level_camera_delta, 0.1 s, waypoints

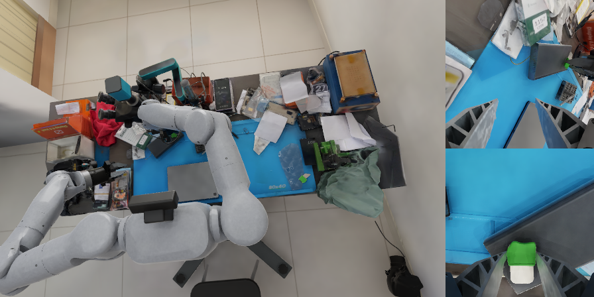R -384 1103 360, -1 100 0, -98 -1 -18, 28. L -576 1042 186, 57 74 36, 52 -67 53, 39. Camera 1143, -13 96 25, 99 14 0

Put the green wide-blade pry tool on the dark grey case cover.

R501502500501499499509 L500500500500500499499
